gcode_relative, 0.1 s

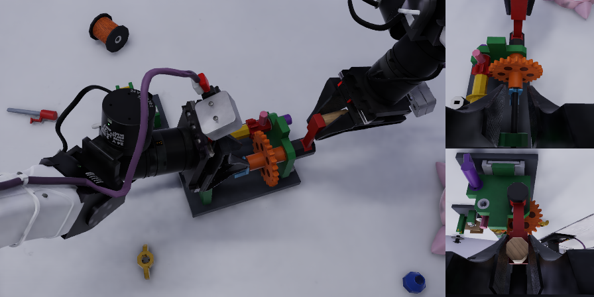R 337 -166 151, -6 34 -94, -95 -31 -5, 22. L 298 -44 136, 30 -92 -26, -95 -31 2, 26. Camera 3 12 706, 47 -5 -88, -1 -100 5

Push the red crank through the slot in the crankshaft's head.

T1 G91 G1 X0.2 Y0.0 Z-3.0 A0.0 B0.0 C0.0 S0.0
T2 G91 G1 X0.0 Y0.0 Z0.0 A0.0 B0.0 C0.0 S25.8
